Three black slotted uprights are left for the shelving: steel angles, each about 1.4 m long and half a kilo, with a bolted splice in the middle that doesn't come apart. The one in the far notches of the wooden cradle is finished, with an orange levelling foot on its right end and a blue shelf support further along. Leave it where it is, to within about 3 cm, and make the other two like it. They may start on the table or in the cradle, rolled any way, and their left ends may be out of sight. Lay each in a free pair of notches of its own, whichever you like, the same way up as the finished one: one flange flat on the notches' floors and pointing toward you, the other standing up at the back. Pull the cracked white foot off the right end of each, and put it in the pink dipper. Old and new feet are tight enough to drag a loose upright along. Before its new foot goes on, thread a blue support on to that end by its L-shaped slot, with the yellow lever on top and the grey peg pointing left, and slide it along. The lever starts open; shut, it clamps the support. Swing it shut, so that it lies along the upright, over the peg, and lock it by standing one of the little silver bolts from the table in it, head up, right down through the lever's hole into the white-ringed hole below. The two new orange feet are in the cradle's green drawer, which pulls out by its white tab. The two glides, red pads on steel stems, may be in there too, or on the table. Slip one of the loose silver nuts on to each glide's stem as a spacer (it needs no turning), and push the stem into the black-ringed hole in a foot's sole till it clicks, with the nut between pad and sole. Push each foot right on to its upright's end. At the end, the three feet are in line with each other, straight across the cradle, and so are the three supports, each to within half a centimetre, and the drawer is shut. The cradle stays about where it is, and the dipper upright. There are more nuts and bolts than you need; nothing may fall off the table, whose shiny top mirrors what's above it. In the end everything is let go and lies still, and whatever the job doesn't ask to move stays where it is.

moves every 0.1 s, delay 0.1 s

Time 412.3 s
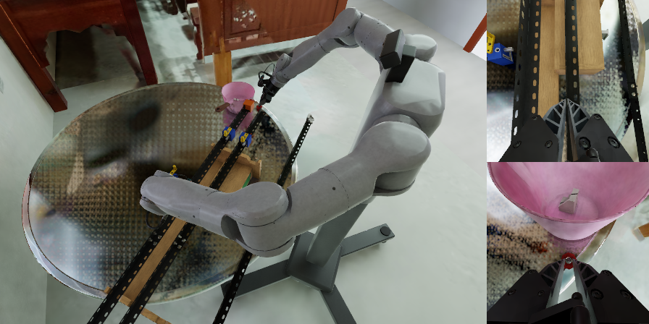C552 R519730523455589505512500599012e596617493 L457710357513595528591500458002e510615306

R500500500500500500516
R500500500500500500516
R500500500500500500512
hold
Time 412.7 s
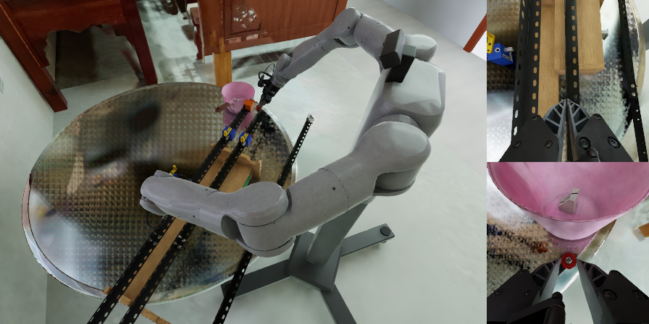C552 R519730523455589505512500599026e596616493 L457710357513595528591500458002e510615306

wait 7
R501477499
R503455498501499500500
R503454489507495502500
R505465478511491504500
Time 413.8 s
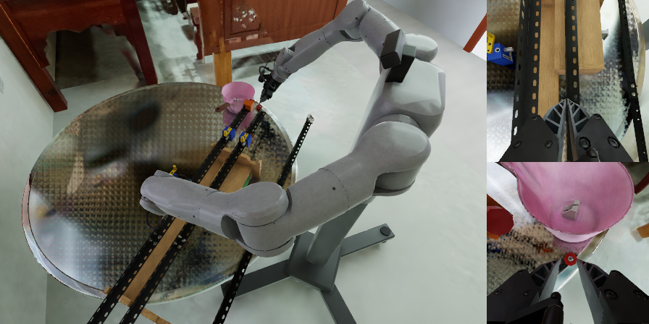C552 R520720522455589507510497599026e602610494 L457710357513595528591500458002e510615306

R507474466512488504500
R507475467513488504500
R507477465513488504500
R508478466513488503500
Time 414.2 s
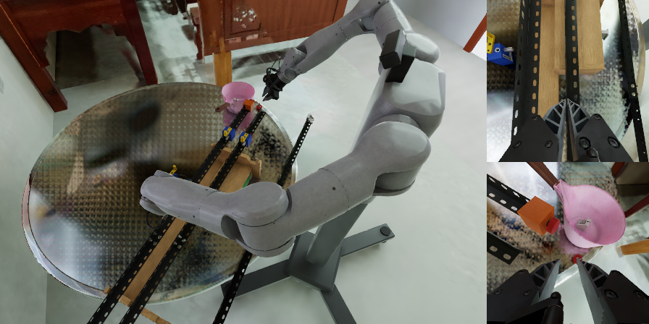C552 R522709510449584516493477597026e614604496 L457710357513595528591500458002e510615306

R508480468512487502500
R506481471512487502500
R505484475511487502500
R504486476511486501500
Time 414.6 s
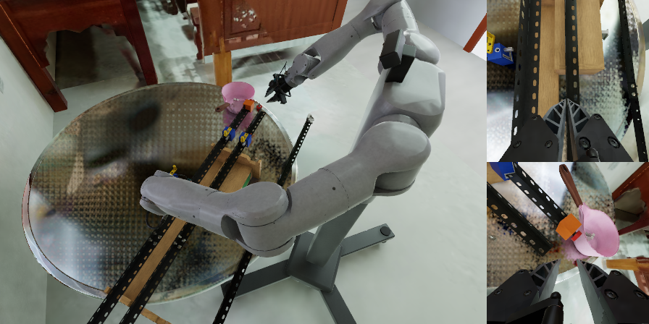C552 R525702498442579521476459588026e623603495 L457710357513595528591500458002e510615306

R503488480511486499500
R502490482510486499500
R501492486510485498500
R501494488510485497500
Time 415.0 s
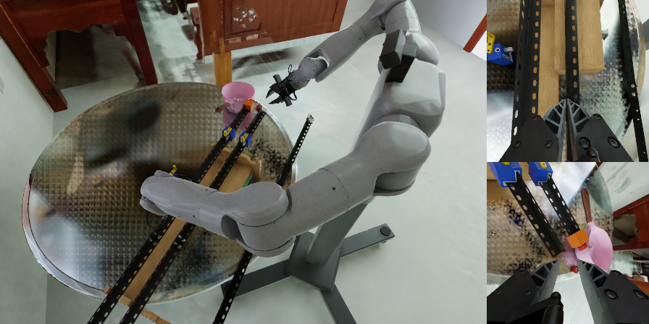C552 R526697490438576521458446573026e626602495 L457710357513595528591500458002e510615306

R499495491510485496500
R498497492509484496500
R497497494509484496500
R497497494510484496500
